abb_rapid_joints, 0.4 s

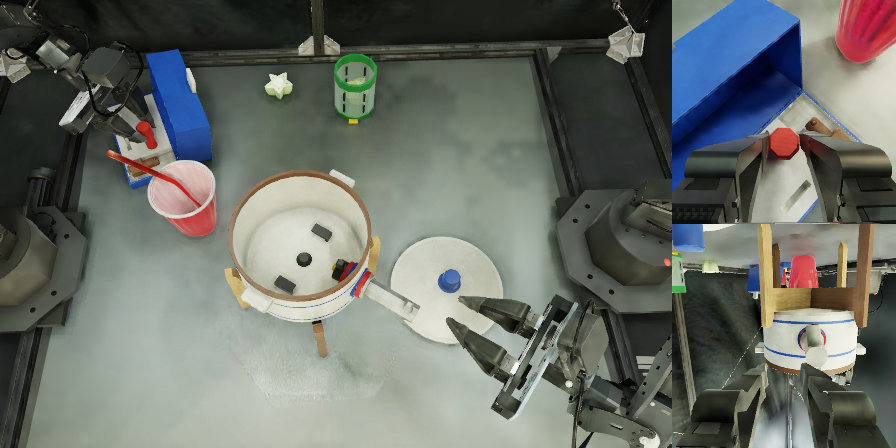R joints 64 14 42 -78 94 149, -135 -167 159, 61 79 -6, -79 61 1, 25. L joints 77 2 43 -44 64 130, 223 290 58, -26 -59 -77, -92 39 1, 23. Camera -317 -14 778, 44 -1 -90, -3 -100 0
T_ROB_R: MoveAbsJ [64.4,14.3,42.0,-78.0,94.2,148.8], vmax, fine, tool0;
T_ROB_R: g_MoveTo 25.2;
T_ROB_L: MoveAbsJ [77.3,1.6,43.1,-44.3,63.7,130.5], vmax, fine, tool0;
T_ROB_L: g_MoveTo 22.6;

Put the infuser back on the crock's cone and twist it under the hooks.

T_ROB_R: MoveAbsJ [62.3,5.4,45.6,-67.2,91.8,137.2], vmax, fine, tool0;
T_ROB_R: g_MoveTo 24.4;
T_ROB_L: MoveAbsJ [77.2,-1.8,41.6,-42.6,67.1,126.7], vmax, fine, tool0;
T_ROB_L: g_MoveTo 0.0;
